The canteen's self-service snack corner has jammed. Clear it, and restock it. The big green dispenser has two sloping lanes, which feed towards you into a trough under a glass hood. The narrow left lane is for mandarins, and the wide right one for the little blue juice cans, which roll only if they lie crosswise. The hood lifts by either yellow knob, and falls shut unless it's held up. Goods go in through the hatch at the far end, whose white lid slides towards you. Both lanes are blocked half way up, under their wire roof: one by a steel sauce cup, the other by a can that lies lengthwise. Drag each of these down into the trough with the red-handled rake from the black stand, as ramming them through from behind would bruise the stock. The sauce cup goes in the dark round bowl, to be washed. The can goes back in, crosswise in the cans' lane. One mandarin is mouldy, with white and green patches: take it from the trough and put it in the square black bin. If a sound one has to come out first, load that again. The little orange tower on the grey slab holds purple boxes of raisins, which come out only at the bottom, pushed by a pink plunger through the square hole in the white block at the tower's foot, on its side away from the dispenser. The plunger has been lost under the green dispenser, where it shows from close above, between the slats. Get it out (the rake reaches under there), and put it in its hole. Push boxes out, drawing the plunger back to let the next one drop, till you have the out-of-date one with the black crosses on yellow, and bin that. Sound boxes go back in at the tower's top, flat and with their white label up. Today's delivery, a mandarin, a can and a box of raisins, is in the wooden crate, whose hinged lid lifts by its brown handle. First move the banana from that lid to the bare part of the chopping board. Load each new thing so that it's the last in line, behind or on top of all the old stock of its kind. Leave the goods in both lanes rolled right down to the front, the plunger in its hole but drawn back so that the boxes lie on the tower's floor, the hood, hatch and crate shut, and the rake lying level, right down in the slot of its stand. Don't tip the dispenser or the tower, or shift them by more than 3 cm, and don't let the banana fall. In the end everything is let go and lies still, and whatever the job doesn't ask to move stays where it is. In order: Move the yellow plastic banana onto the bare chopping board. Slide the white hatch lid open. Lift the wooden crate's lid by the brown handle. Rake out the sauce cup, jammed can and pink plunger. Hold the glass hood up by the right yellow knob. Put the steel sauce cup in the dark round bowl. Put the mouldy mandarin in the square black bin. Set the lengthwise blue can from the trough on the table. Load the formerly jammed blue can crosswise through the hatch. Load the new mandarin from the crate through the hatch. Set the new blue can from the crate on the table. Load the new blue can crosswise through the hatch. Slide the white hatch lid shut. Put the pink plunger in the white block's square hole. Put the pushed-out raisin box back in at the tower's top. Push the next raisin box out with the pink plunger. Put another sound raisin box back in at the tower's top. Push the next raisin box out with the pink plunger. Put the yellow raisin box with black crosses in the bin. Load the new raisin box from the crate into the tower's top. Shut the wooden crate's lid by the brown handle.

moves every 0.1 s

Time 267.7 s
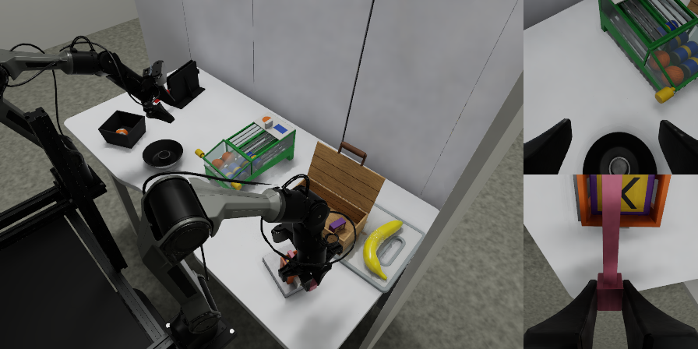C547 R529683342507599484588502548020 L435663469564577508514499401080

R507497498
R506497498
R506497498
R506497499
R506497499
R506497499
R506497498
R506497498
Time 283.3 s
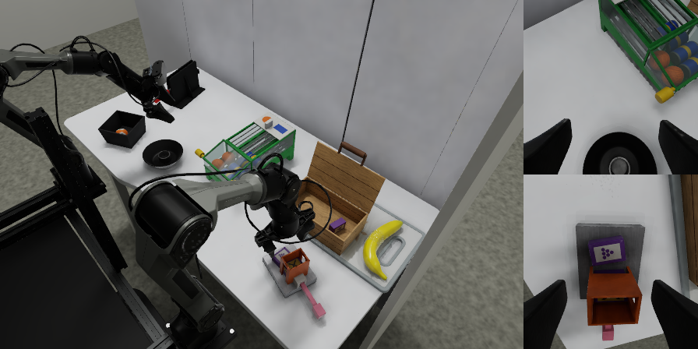C547 R516683366505600502586495550074 L435663469564577508514499401080

R499506506498502503500
R500507507498502503500
R500507507498502503500
R500507507499501503500
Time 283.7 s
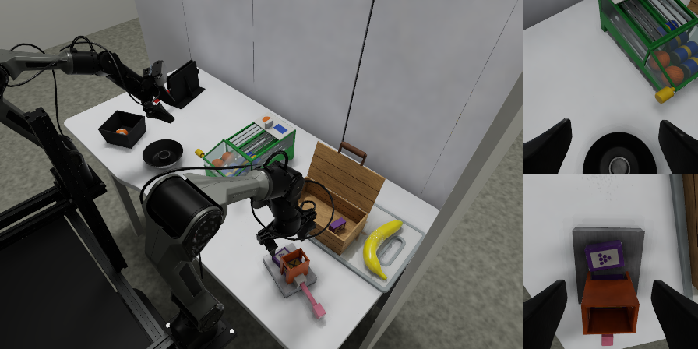C547 R517685368502600500587498549074 L435663469564577508514499401080

R499505506
R498503504
R498502503
R498501502
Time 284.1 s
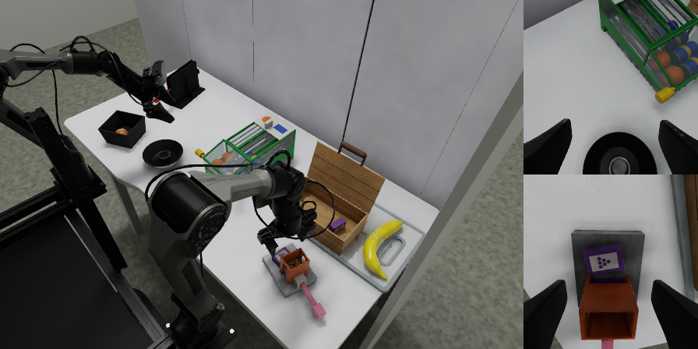C547 R517685368501600500587500549074 L435663469564577508514499401080

R498501502
R498501502
R498501502
R498501502
R499501502
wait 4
R499502500498499499500
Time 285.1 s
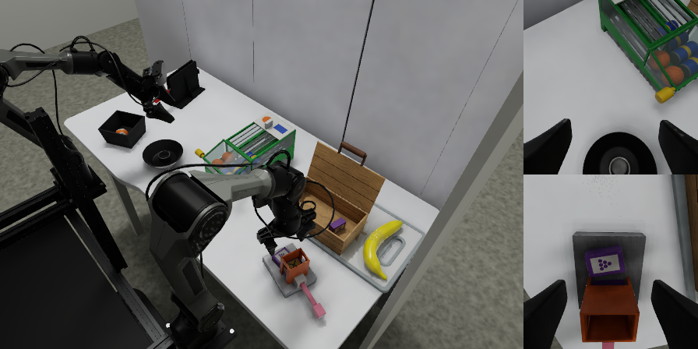C547 R517686369500600500587500549074 L435663469564577508514499401080

R499505500497497498500
R498510500494492497495
R497514499492487495495
R497520497492487495492
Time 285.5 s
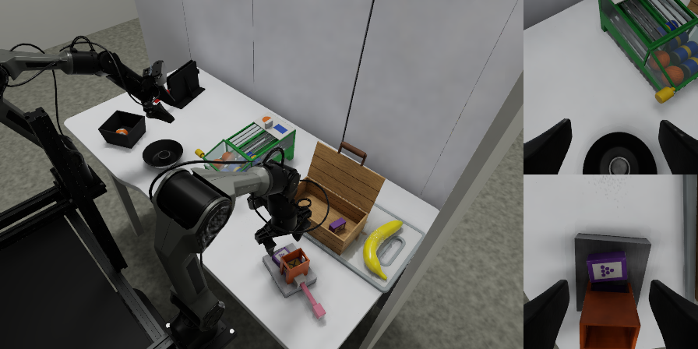C547 R515689370503600494583501556069 L435663469564577508514499401080

R499521497493489495492
R500516497495493496492
R502514497498496497494
R502512497
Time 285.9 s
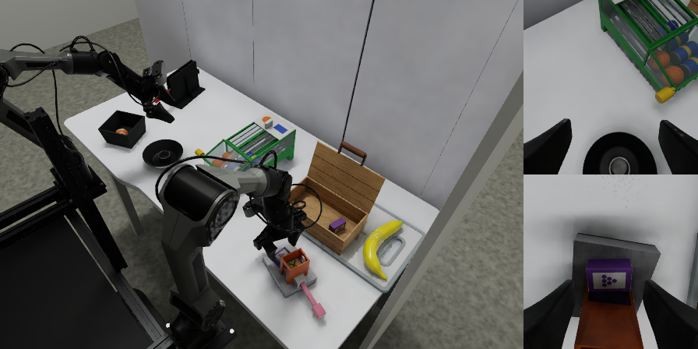C547 R515694370507599490579501562059 L435663469564577508514499401080

R502512496
R502511496
R502510496
R502510496
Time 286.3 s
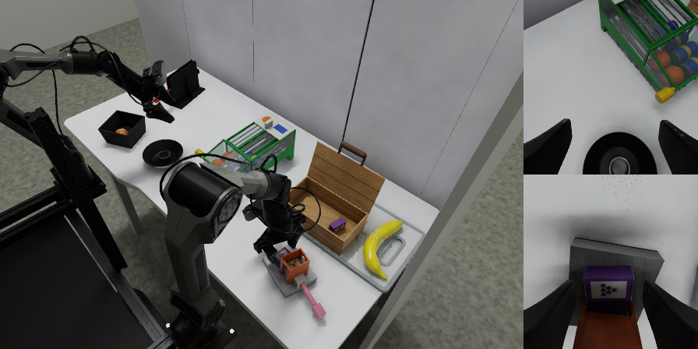C547 R515697370507599490578500563059 L435663469564577508514499401080

R501511495
R501508495
R501505495
R501503496
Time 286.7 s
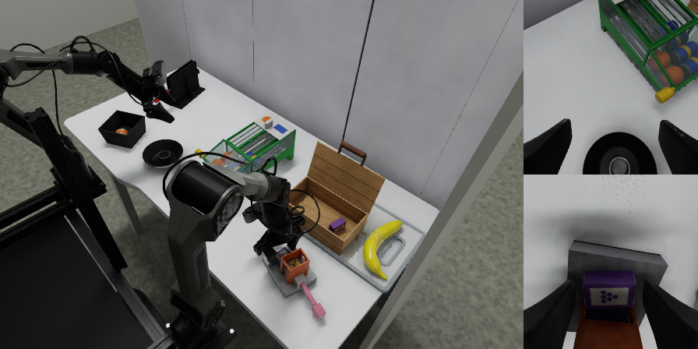C547 R515699370507599491578500563059 L435663469564577508514499401080

R501502496
R501502496
R501502496
R501502495
R501502495
R501502496
R501501497
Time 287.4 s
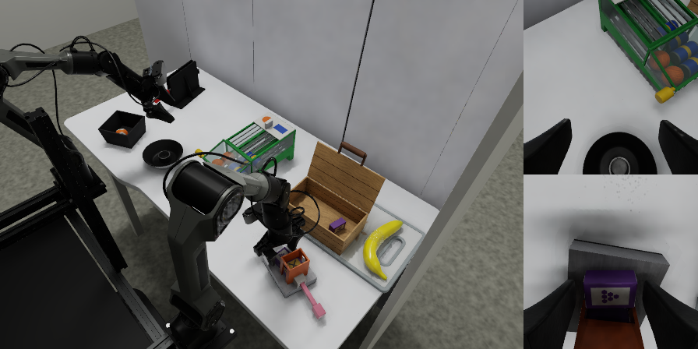C547 R515699369508599490578500563059 L435663469564577508514499401080

R501501497
R501501497
R501501497
R501501497
R501501497
R501501497
R501501498
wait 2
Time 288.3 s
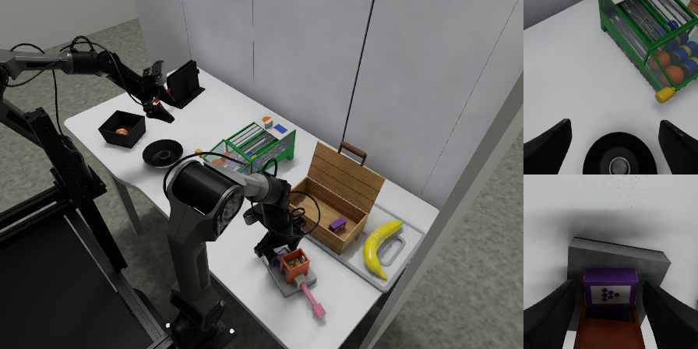C547 R515699369508599490578500563059 L435663469564577508514499401080

hold
R499500500499499501495
R499500500499499501495
R500500500500500500492
R500499501500500500492
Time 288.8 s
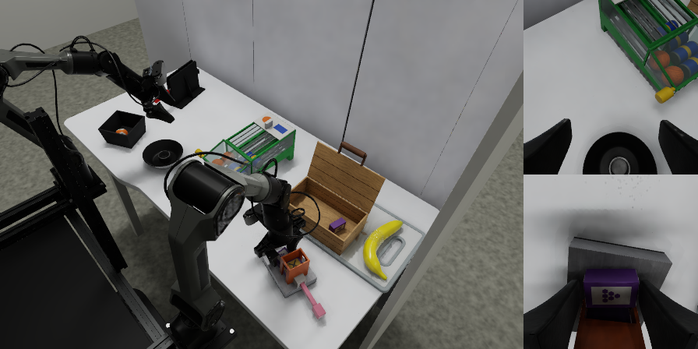C547 R515699369508599490578501563050 L435663469564577508514499401080

R500499501500500500492
R500499500500500500492
R500499501500500500492
R500499501500500500492
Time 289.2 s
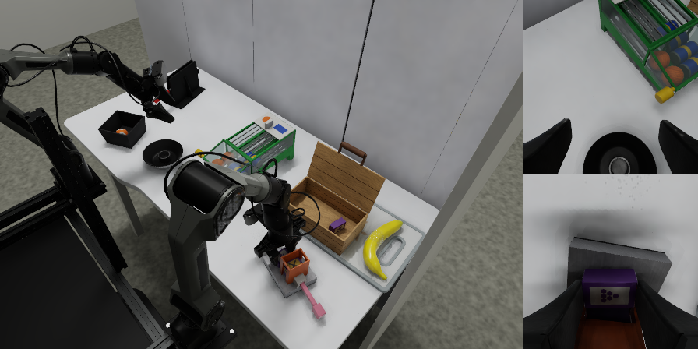C547 R515699369508599490578501563044 L435663469564577508514499401080

R500499500500500500495
R501499501500500500495
R500493501500500500506
R499487502
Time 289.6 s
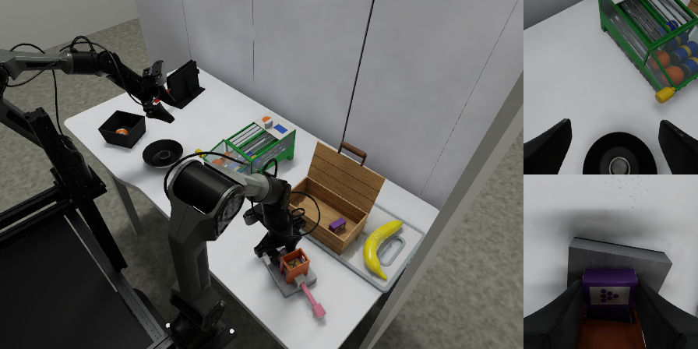C547 R515699368508599489578501563044 L435663469564577508514499401080

R499472504
R498458505
R498448505504500498500
R498446504505500497500
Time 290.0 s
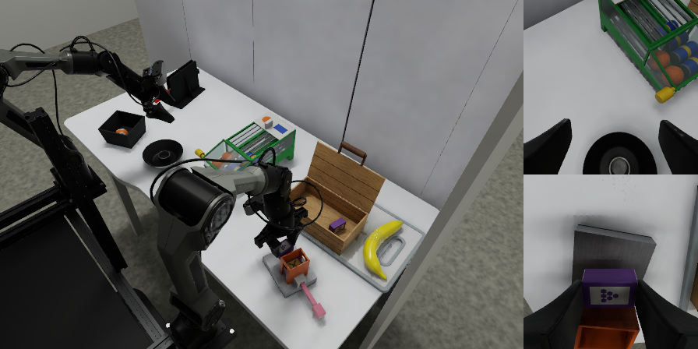C547 R516690369509599489578500562044 L435663469564577508514499401080

R501448499509502495500
R505450494512504493500
R510463486509507494500
R513476481505509497500
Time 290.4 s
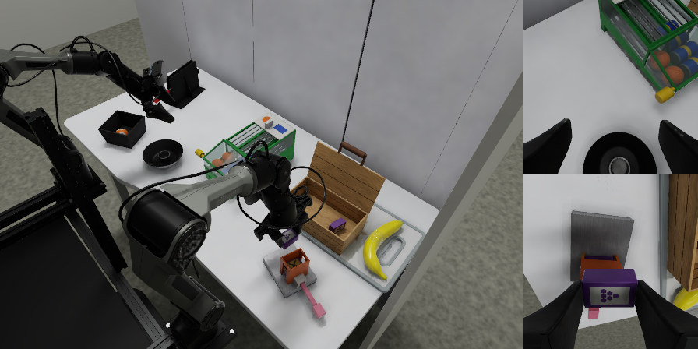C547 R518675366516599498581488558044 L435663469564577508514499401080

R510487485502507499500
R507496489499505502500
R505501492498504504500
R504504493497504505500
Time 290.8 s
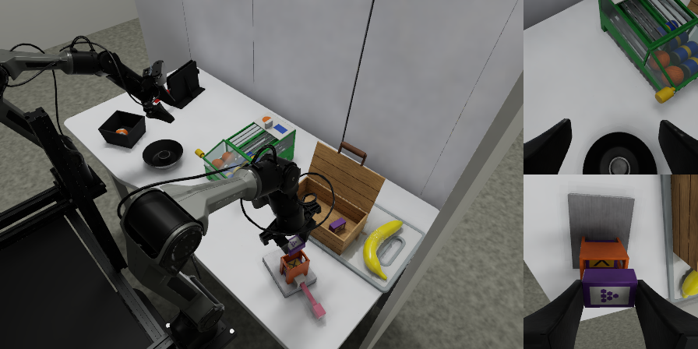C547 R521675361514599495585491553044 L435663469564577508514499401080

R503506494497503505500
R502505496497503504500
R502503498498502503500
R502502499498502503500
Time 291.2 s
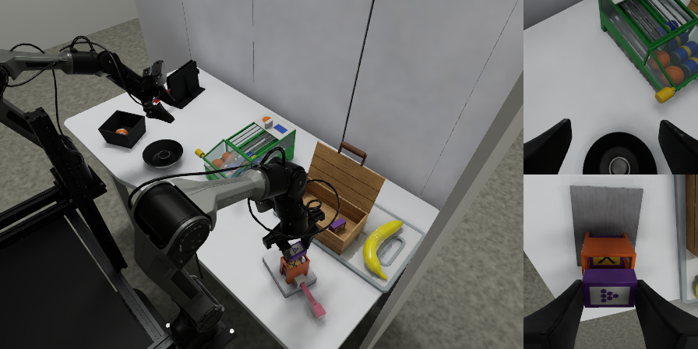C547 R522677359510599491586496550044 L435663469564577508514499401080

R502503499498502503500
R501504498498502503500
R501502499499501503500
R500500500
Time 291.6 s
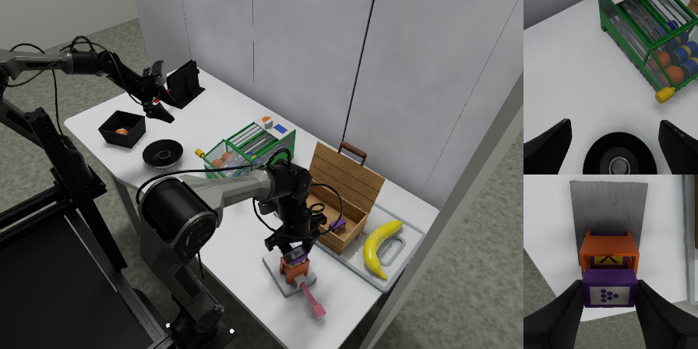C547 R522679358507599488587500549044 L435663469564577508514499401080

R500498501
R499497502
R499497502
R499497502
R499497502
R499497502
R499497502
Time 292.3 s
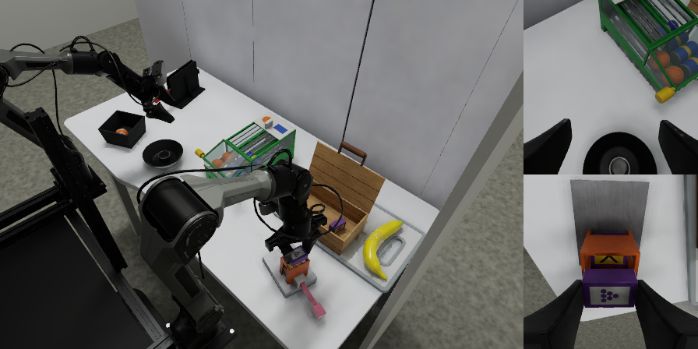C547 R522679358506599488587500549044 L435663469564577508514499401080

R500497502
R500498501
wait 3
R500501501
R500502502
R500505503
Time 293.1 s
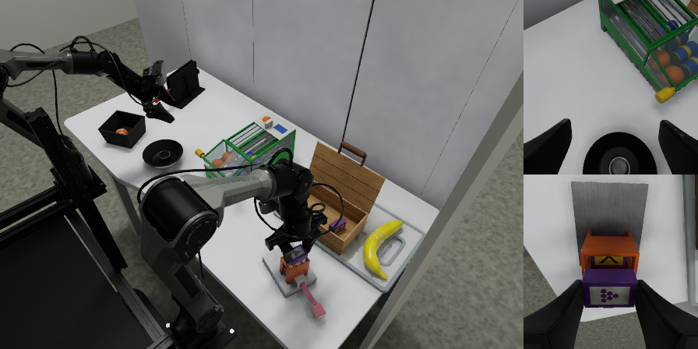C547 R522679358506599489587501549044 L435663469564577508514499401080

R500508504
R501507504
R500508502
R499510502
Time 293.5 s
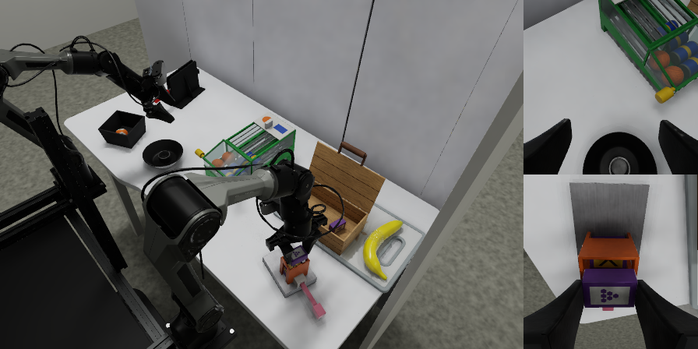C547 R522681359505599488587501549044 L435663469564577508514499401080

R499511501
R499510501
R499509501
R499506501
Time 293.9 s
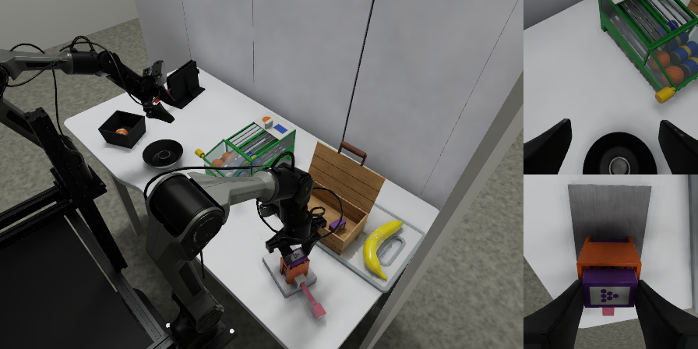C547 R522683359505599488587501549044 L435663469564577508514499401080

R499505501
R499503500
R499503500
R499503500
R499503500
R499503500
